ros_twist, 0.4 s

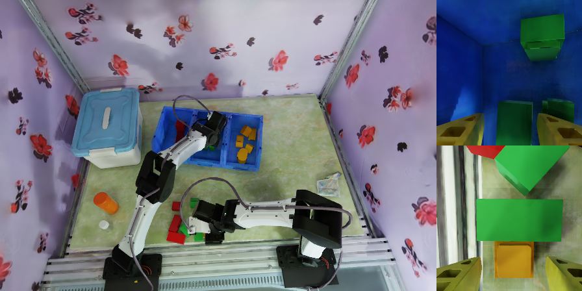R 99 35 31, 0 34 -94, 100 0 0, 49. L 510 28 52, 59 8 -80, -24 -93 -27, 40. Camera -105 -3 953, 53 -2 -85, -6 -100 -2

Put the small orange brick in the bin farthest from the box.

right_twist: {linear: {x: -0.002, y: -0.008, z: -0.018}, angular: {x: -0.05, y: 0.02, z: -0.01}}
right_gripper: {position: 0.006}
left_twist: {linear: {x: -0.068, y: 0.019, z: 0.043}, angular: {x: 0.08, y: 0.09, z: 0.02}}
left_gripper: {position: 0.046}
